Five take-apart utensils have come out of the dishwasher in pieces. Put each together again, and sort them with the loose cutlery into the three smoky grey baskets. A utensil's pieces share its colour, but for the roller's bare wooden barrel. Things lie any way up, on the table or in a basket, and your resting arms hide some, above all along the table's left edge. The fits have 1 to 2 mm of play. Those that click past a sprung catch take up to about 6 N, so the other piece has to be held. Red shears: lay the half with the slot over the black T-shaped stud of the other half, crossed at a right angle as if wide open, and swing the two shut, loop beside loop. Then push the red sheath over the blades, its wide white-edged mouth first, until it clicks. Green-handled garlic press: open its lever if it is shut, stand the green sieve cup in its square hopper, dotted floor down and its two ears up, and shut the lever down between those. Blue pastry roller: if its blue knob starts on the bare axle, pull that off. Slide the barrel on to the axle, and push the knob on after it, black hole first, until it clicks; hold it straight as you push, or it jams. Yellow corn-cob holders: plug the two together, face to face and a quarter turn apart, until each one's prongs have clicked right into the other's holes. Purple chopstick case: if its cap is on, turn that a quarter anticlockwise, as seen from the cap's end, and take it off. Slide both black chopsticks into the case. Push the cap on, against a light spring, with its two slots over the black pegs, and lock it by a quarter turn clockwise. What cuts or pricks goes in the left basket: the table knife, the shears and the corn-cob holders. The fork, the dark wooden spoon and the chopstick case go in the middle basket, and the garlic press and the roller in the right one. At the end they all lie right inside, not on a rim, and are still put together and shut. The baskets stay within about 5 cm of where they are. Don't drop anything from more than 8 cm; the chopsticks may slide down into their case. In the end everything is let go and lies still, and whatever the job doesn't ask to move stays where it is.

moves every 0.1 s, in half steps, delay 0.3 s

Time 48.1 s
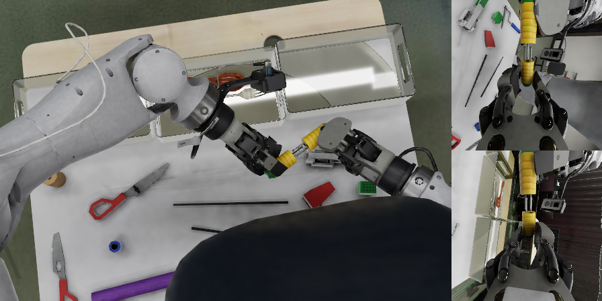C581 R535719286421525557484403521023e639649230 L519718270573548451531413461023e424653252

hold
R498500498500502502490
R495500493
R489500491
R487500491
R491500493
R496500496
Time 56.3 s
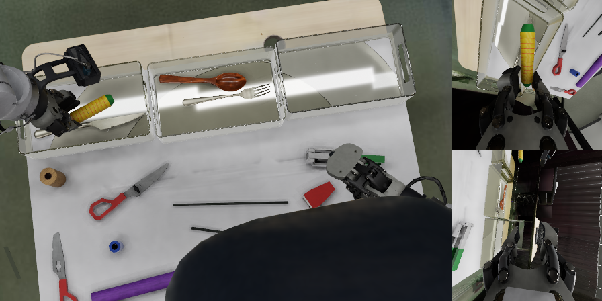C581 R537717275422524558486403522036e641645225 L426749299525597502552489415023e396646233

L467532505503500506490
L465550510507502507490
L472544501503502506490
L488548497
L500556500
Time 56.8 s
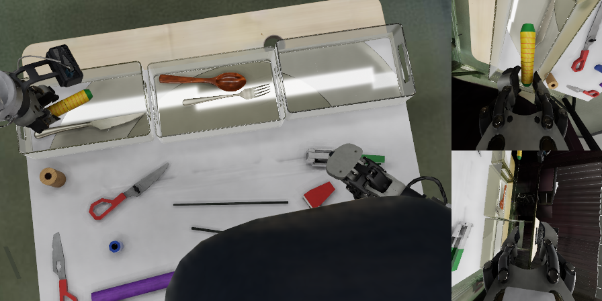C581 R537717275422524558486403522036e641645225 L413757302516598510550501414023e398649233

L501550494
L501540494
L500536498
L500534496
L500528496
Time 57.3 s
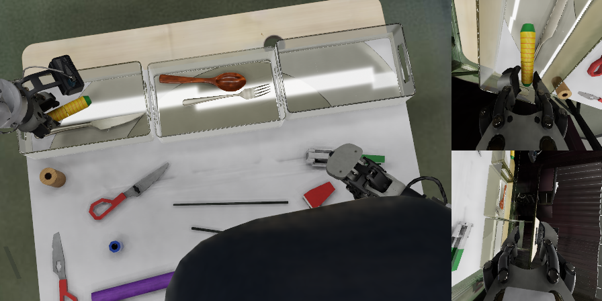C581 R537717275422524558486403522036e641645225 L412766303515598511550501414023e402655236

L500522496
L500516496
L500514496
L500514498
L500516496
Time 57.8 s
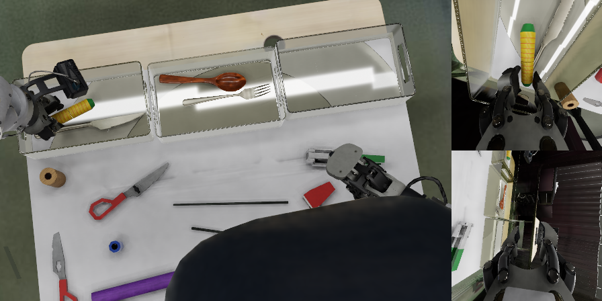C581 R537717275422524558486403522036e641645225 L412772303515598510550501414023e406659237

L500518498
L500514496
L500506496500500500514
L500502498500500500512
L500502498500500500510
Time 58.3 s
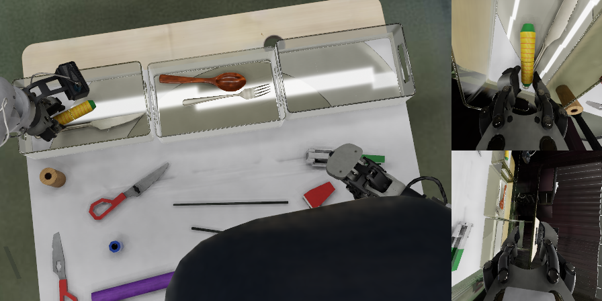C581 R537717275422524558486403522036e641645225 L412775302515598510550501414023e408661238

hold
hold
hold
hold
hold
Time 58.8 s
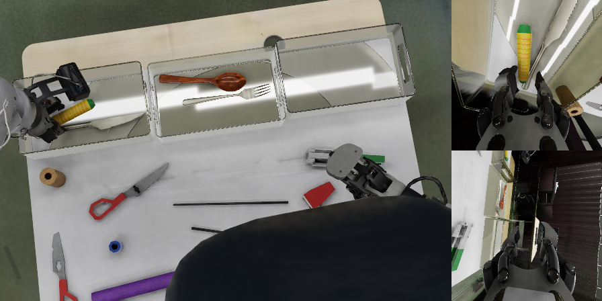C581 R537717275422524558486403522036e641645225 L412776302515598510550501414034e408661238

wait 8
L500468500
L500436500
L502404500504498496509
L509394491507498493509
L518424468511498487506
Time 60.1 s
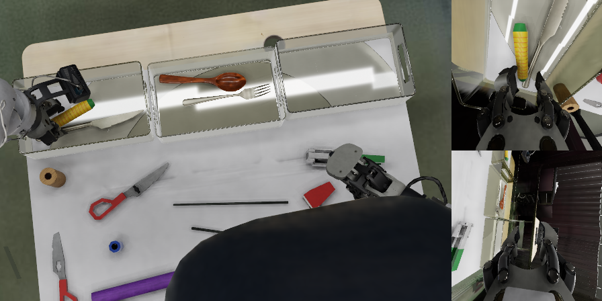C581 R537717275422524558486403522036e641645225 L412771301515598509550500414034e403657235

L527458453514496483500
L529476435512496481500
L529482435514496481500
L527488435514496481500
L528490431512496481500
